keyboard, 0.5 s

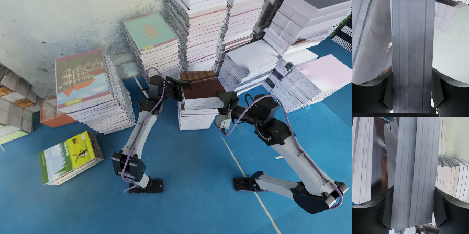R 178 527 355, -81 23 54, -8 -95 29, 59. L 46 562 457, 68 28 68, 4 -94 34, 55. Camera 921, -2 89 45, 100 2 0

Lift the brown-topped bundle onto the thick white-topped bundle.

R> d2 f17 w32 k1 x40 L> d3 f20 w32 k1 q1 x33
